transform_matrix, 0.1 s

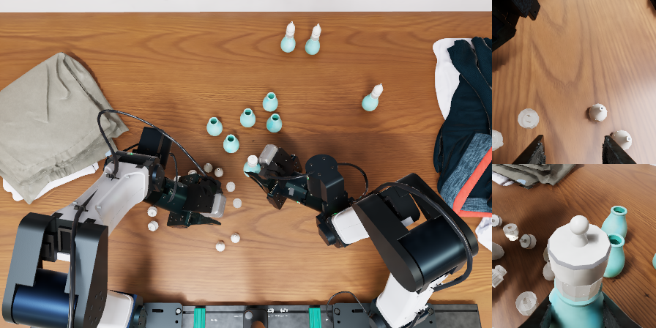R 307 8 70, 48 80 -36, 86 -51 -1, 27. L 207 82 82, -16 -74 -66, -98 18 3, 38. Camera 24 30 908, 33 -1 -94, 0 -100 1
right matrix: 0.195 0.858 0.475 0.307 0.299 -0.513 0.804 0.008 0.934 -0.015 -0.356 0.070; gripper: 0.027
left matrix: -0.098 -0.983 -0.157 0.207 -0.649 0.183 -0.739 0.082 0.755 0.029 -0.655 0.082; gripper: 0.038

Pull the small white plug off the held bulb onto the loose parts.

right matrix: 0.194 0.858 0.475 0.307 0.299 -0.513 0.805 0.008 0.934 -0.014 -0.356 0.070; gripper: 0.016
left matrix: -0.120 -0.983 -0.141 0.251 -0.607 0.185 -0.773 0.074 0.786 -0.007 -0.618 0.106
